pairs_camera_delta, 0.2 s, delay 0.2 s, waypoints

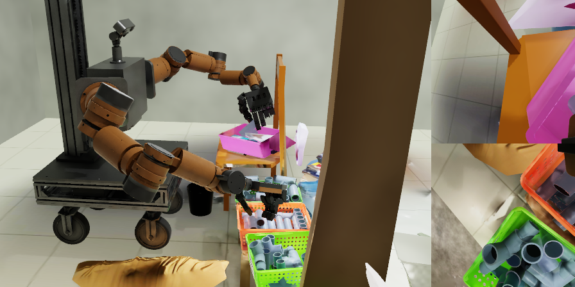R 169 280 1650, -17 96 21, -98 -18 -1, 49, tips -94 -74 149, -103 -124 152, -78 -141 151, -37 -90 43, -19 -109 35. L 216 -104 2235, 3 74 67, 70 46 -54, 35, tips -96 74 149, -104 124 148, -67 126 146, -37 90 43, -18 109 35. Camera 973, 0 -94 -34

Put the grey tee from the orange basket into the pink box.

R: position x=-1 y=+1 z=+0 rotation rx=+0.1 ry=+0.1 rz=+0.0 grip=-2 thumb thumb_x=+0 thumb_y=+0 thumb_z=+0 index index_x=+0 index_y=+0 index_z=+0 middle middle_x=+0 middle_y=+0 middle_z=+0 ring ring_x=+0 ring_y=+0 ring_z=+0 little little_x=+0 little_y=+0 little_z=-1 | L: position x=+0 y=+22 z=+8 rotation rx=-0.1 ry=-0.1 rz=+0.1 grip=-1 thumb thumb_x=-1 thumb_y=+0 thumb_z=+1 index index_x=+0 index_y=+0 index_z=+1 middle middle_x=+0 middle_y=+0 middle_z=+0 ring ring_x=-1 ring_y=+0 ring_z=-1 little little_x=+0 little_y=+0 little_z=-1
